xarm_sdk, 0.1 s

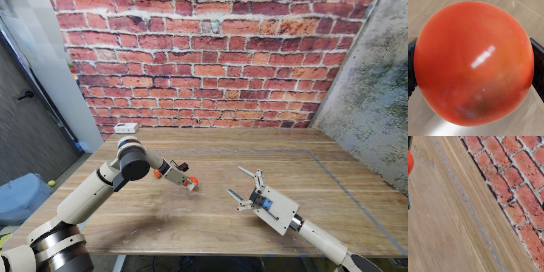R 555 -102 156, 76 65 -9, 48 -46 74, 75. L 622 47 38, 23 -49 -84, -78 -61 15, 56. Base. Camera 254 -1 538, 82 0 -57, -1 -100 0
right.set_servo_cartesian([555.0, -102.2, 155.8, 96.9, -41.5, 125.9])
right.set_gripper_position(844)
left.set_servo_cartesian([621.7, 47.2, 37.9, 170.2, -31.4, -46.9])
left.set_gripper_position(635)
base.move(0.0, 0.0, 0.0)

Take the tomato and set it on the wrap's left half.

right.set_servo_cartesian([554.9, -102.2, 155.8, 96.8, -41.6, 125.9])
right.set_gripper_position(850)
left.set_servo_cartesian([621.8, 46.8, 32.0, 170.1, -31.4, -46.8])
left.set_gripper_position(500)
base.move(0.0, -0.1, 0.0)
